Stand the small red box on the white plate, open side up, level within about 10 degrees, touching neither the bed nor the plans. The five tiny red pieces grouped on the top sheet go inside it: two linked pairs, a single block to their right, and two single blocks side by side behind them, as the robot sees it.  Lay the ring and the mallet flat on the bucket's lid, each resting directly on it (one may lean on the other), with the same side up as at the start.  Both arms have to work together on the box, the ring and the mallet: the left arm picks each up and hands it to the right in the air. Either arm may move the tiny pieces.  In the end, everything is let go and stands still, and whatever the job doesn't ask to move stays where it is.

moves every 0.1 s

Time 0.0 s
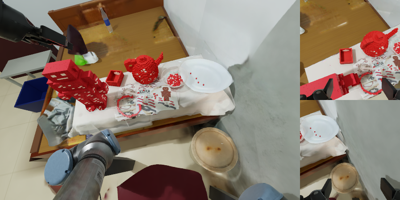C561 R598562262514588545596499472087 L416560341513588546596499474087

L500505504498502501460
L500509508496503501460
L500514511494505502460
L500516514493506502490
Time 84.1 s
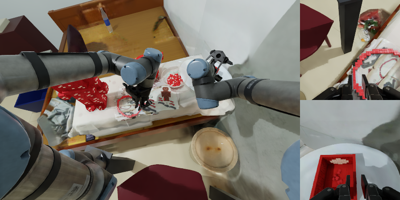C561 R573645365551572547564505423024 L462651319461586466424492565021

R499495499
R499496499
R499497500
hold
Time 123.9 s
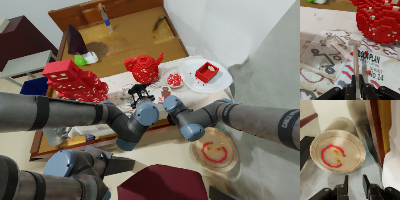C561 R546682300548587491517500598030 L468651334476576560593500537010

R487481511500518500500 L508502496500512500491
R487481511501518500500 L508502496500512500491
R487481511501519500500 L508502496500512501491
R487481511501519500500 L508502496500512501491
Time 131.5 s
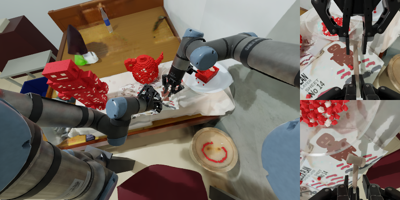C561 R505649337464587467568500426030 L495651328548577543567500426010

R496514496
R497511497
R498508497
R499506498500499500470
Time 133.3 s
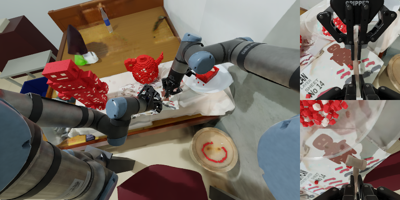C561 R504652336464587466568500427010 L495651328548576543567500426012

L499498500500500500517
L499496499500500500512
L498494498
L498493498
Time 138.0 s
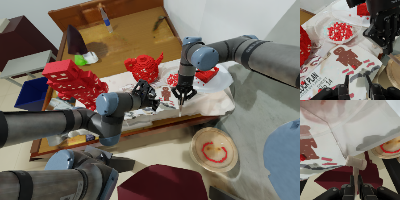C561 R525655323490587452598499480010 L491642328548577543567500426032

R521505487500479500490 L498497503
R521506487500478500490 L498497503
R521506487500477500490 L498497503
R520507487500477500490 L498497503
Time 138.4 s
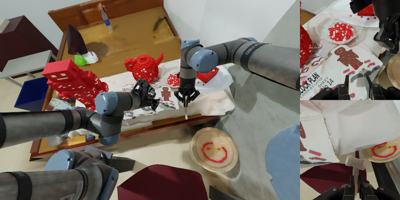C561 R530656320499587451600499498010 L490641328548577543567500426032

R520507487500477500490 L498497502501500500505
R520508487500477501490 L498498502501500500505
R520508487500477500490 L498498502501500500505
R519508488499477500490 L498498502500500500506
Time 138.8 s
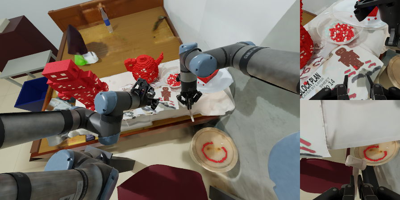C561 R535658317509587452599500517010 L490641329548577543567500426036

R519509488499477500490 L498498502
R519509488499476500490 L498498502
R519510488500476500490 L498498502
R519511488500476500490 L499497502
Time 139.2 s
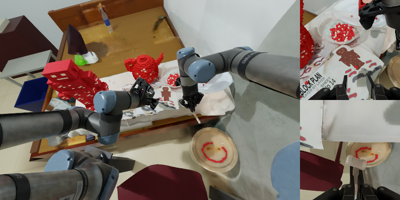C561 R539660314518587454593500536010 L489640329547577543567500426038

R519511488500476500490 L499497502
R519511489500476500490 L499497502
R518512489500476500490 L498497503
R518512489500476500490 L498497503
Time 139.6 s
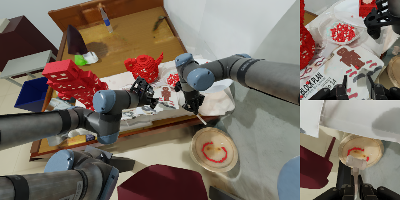C561 R544663312527587458585500553010 L489640329547577543567500426038

R517513489500477500490 L498497503
R517513489500477500490 L498497503501500500505
R517514489500477500490 L498497502501500500505
R517514490500478500490 L498497502500500500505
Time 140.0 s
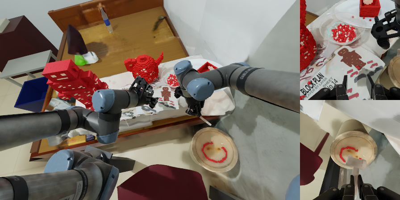C561 R548666309534587464573500569010 L488639330547577543567500426040

R517515490500478500490 L498497502500501500507
R516515490499478500490 L498498502
R516515490499479500490 L499498502
R515516490499479500490 L499497503
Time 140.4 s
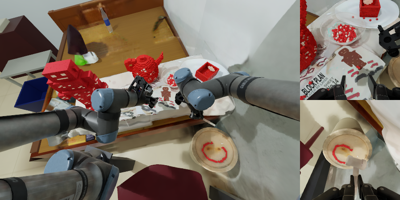C561 R552670307540587471559500581010 L488639330548577543567500426045

R515516491500480500490 L499497503
R515517491500480500490 L498497503
R515517491500481500490 L498497502
R514517491500481500490 L498497502
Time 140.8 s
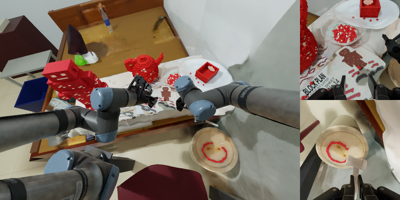C561 R556674305544587478545500589010 L487638331548577543567500426045

R514518492500482500490 L498497502
R513518492500482500490 L498497502
R513518492500483500490 L498497503500500500505
R513519492500484500490 L498497503500500500505
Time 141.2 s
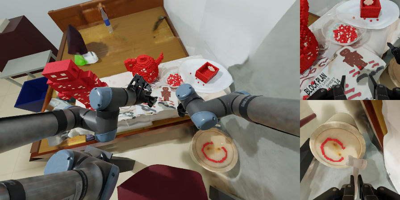C561 R559678303547587485531500595010 L487638331548577543567500426045

R513519492500485500490 L498497503500500500505
R513520492500485499490 L498497502501500500505
R513520492499486499490 L498498502
R513521493499487499490 L499498502
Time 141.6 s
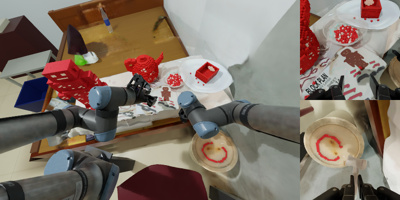C561 R562682301549587491519500598010 L486637331548577543567500426050

R513521493499488500490 L498498502
R513522493500489500490 L498498502
R513522493500489500490 L498498502
R512521493500490500490 L498498502
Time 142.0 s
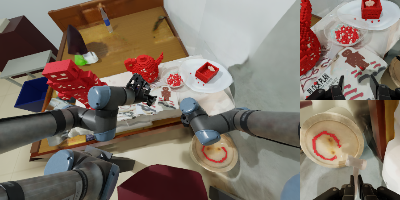C561 R565687300549587495510500600010 L486637332548577543567500426050

R512521493500491500490 L498498502500500499506
R512521494499492500490 L498498502500500499506
R512522494499493500490 L498497502500500499506
R511523494499494500490 L498498502500500500506
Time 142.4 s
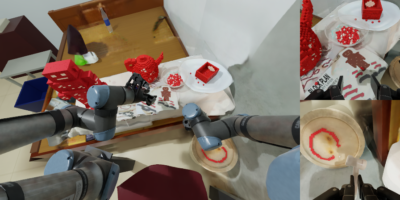C561 R568692298549587499503500600010 L485636332548576543567500426055

R511523494500494500490 L498498501
R511523494500494500490 L498498501
R511523494500494499490 L498497502
R511522494500495499490 L498497503
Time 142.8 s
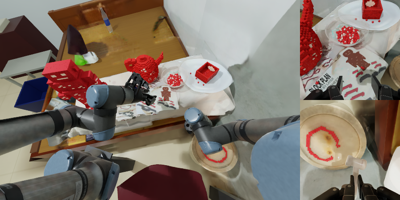C561 R570698297549587501498500600010 L485636332548577543567500426056

R511522494499496499490 L498497503
R511522495 L498497503
R511522495 L498497502
R511523495 L498497502
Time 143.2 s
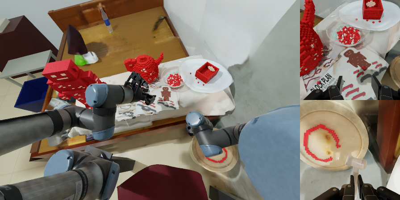C561 R573703296550587502495500600010 L484635333548577543567500426056

R511523495500500500490 L498497502
R511523495 L499497503
R511524495 L499497503
R510523495 L499497503
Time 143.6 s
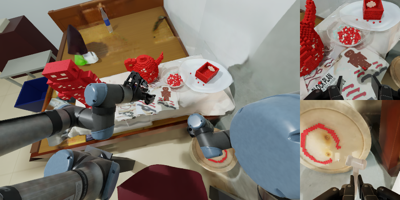C561 R575708295550587503495500600010 L484635333548577543567500426056

R510523495500502500490 L498497502500500500507
R510523495499504500490 L498497502500500500507
R510523495499505500490 L498497502500500500507
R510523496500506500490 L498497503500500500507
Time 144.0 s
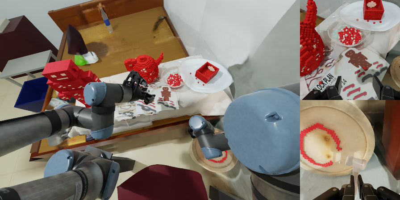C561 R577713294550587501498500600010 L483634334548577543567500426062

R510523497500506500490 L498497503
R510524497500506500490 L498498503
R510524497500506500490 L498498503
R509523497500506500490 L498498502
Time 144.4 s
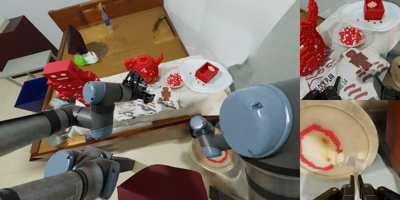C561 R580718293550587499502500600010 L483634334547577543567500426063

R509523497500507500490 L498497502
R509523497500508500490 L498497502
R509523497500509500490 L498497502
R510524497500510500490 L499497503
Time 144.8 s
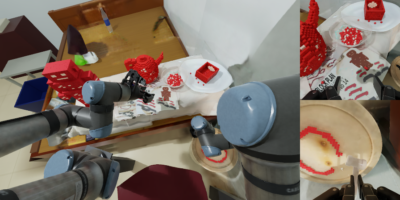C561 R582724293550587496509500600010 L482633335547577543567500426063

R510524497499511500490 L499497503
R510523496499511500490 L499497503
R509524497499510500490 L498497502
R507524497499508500490 L498497502
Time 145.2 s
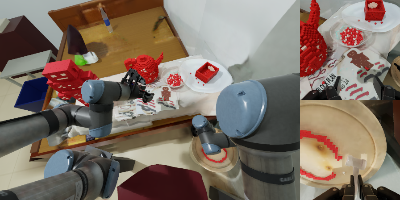C561 R584729292549587491518500598010 L482633335547577543567500426063

R507525497500507500490 L498497502
R506524497500506500490 L498497502
R504524498500505500490 L498497503500500499505
R503524499500503500490 L498497503500500499505
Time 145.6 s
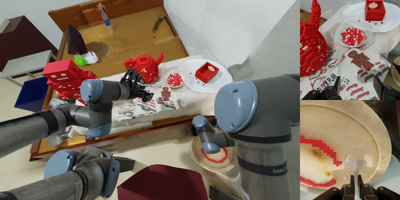C561 R586734292549586489523500597010 L481632335547577543567500426063

R501522499 L498497503500500500506
R501520499 L498497503500500500506
R500516499 L498497502
R500512499 L498497502
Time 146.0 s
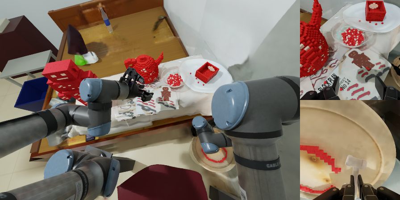C561 R586739292549586488524500597010 L481632336548577543567500426068

R500508499 L499498502
R500505499 L499498502
R500503500500500500515 L499498502
R500501500500500500515 L500498502
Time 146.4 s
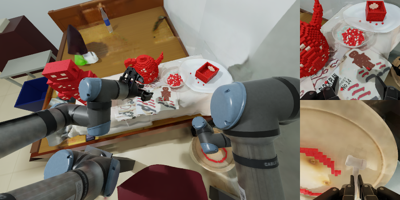C561 R586741292549586488524500597010 L480631336548577543567500426069

R500500500500500500515
R500499500500500500515
R500495500500500500511
R500491500
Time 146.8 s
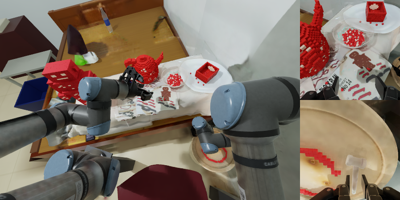C561 R586740292549586488524500597025 L480631336548577543567500426069

R500486500500500500539
R500483500500500500539
R500481500500500500539
R500481500500500500539
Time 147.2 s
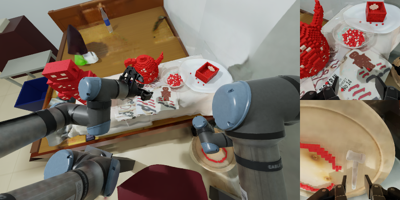C561 R586737291549586488524500597044 L480631337548577543567500426069

R500482500500500500527
R500483500500500500512
R500485500
R500486500
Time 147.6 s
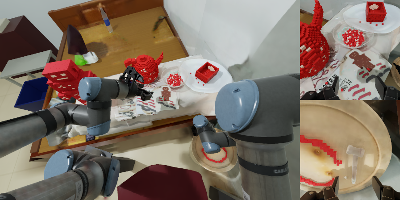C561 R586734291549586488524500597064 L480631336548577543567500426069

R500487500
R500488500
R500489500
R500490500
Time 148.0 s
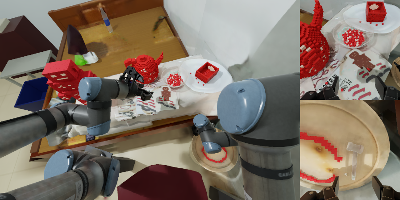C561 R586731291549586488524500597063 L480631337548577543567500426069

R500491500
R500492500
R500493500
R500493500
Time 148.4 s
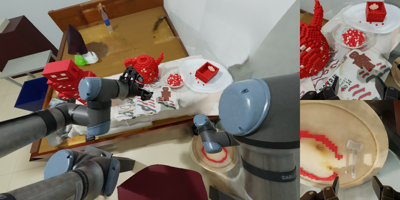C561 R586729291549586488524500597063 L480631336548577543567500426069

R500494500
R500494500
R500494500
R500494500
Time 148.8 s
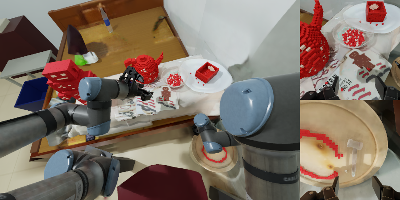C561 R586728291549586488524500597063 L480631336548577543567500426069

R500495500
R500495500500500500506
R500495501500500500506
R500495501500500500506
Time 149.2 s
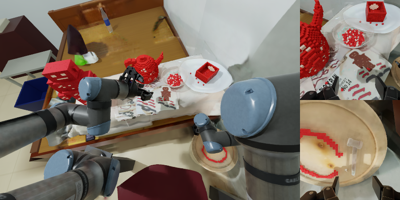C561 R586727291549586488524500597063 L480631336548577543567500426069

R500495501500500500506
R500495500
R500495500
R500496500
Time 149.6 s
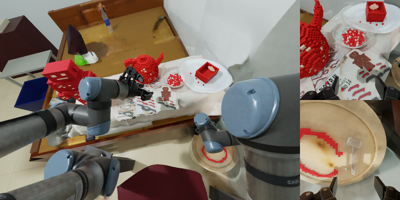C561 R586726291549586488524500597070 L480631336548577543567500426069

R500497500
R500498500
hold
hold
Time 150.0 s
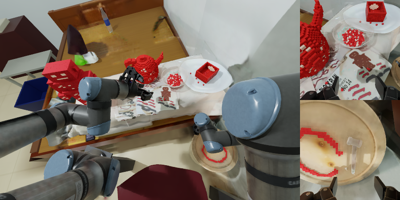C561 R586726291549586488524500597070 L480631336548577543567500426069

hold
hold
hold
hold
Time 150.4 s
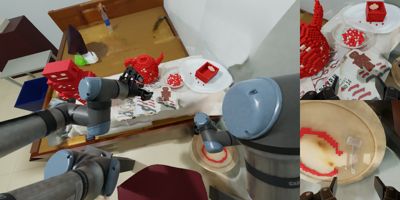C561 R586725291549586488524500597069 L480631336548577543567500426069

hold
hold
hold
hold
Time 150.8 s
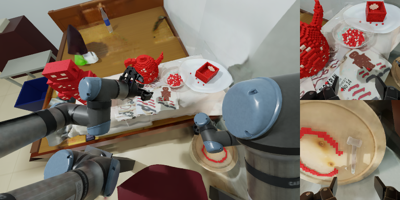C561 R586725291549586488524500597069 L480631336548577543567500426069

done
